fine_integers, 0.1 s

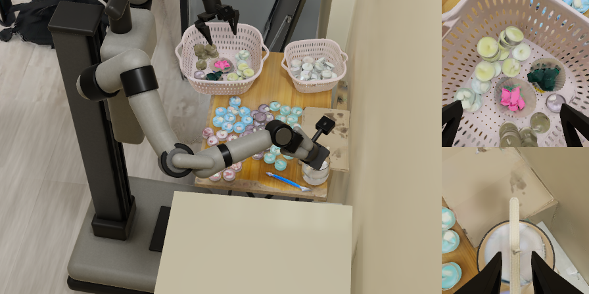R 604 -71 105, 30 50 -81, 86 -50 1, 26. L 248 325 159, 35 -37 -86, -74 -67 -2, 89. Base. Camera 561 -1401 1782, -11 61 -78, 98 18 0
60412,-7085,10499,-23733,-13697,-7692,2625,24846,32546,15859,26005,-11687,7202,8903,0,0,0

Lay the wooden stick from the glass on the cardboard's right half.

60457,-7230,10276,-23768,-13674,-7664,2072,24869,32556,15872,26003,-11690,7206,9000,0,0,-1
